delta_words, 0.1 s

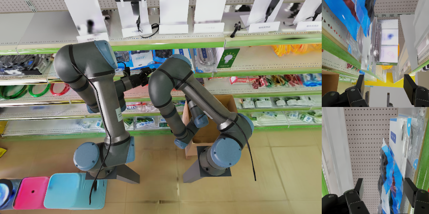R 134 855 644, -23 0 97, 0 100 0, 60. L -57 824 671, 84 15 53, 13 -99 8, 58. Camera 953, -2 89 46, 100 2 0

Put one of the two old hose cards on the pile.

R right 2 down 4 away 3 tipaway 0 open 1 L right 0 tipaway 0 close 1
